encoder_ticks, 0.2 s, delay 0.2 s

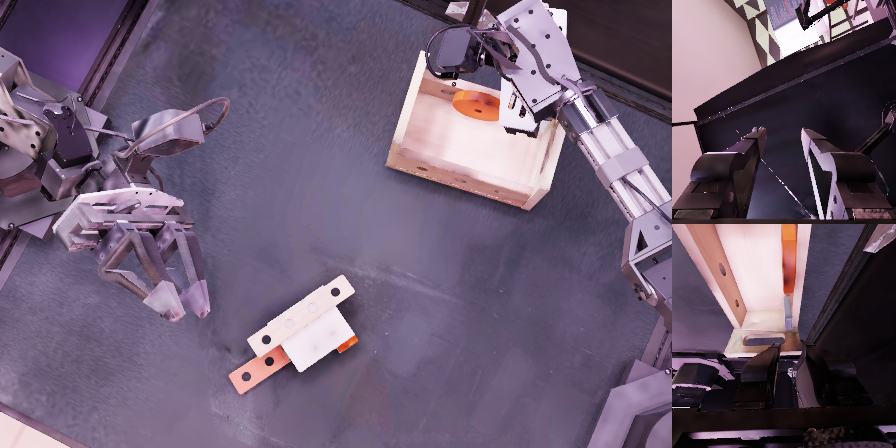R joints -37 33 -24 -14 94 -45, 323 -139 132, 5 -33 -94, 99 14 0, 26. L joints -3 -33 44 47 -29 -113, -97 96 431, -38 -91 18, 32 -31 -90, 33. Camera -109 -52 1212, 16 8 -98, 43 -91 0
1628,2421,1773,1887,3121,1533,26,2018,1667,2550,2588,1722,761,33

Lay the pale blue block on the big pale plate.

1628,2430,1767,1884,3124,1529,26,2018,1667,2550,2588,1722,761,34
